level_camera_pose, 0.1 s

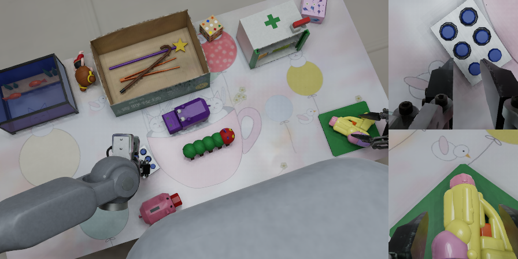R 449 1149 275, -64 71 29, 41 1 91, 58. L -152 1142 171, 2 96 27, 100 -1 -4, 22. Camera 1221, 0 97 22, 100 0 0
R612787319436571529541501591058 L462786293502596527600499496022

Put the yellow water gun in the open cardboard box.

R609792320436571529541500591058
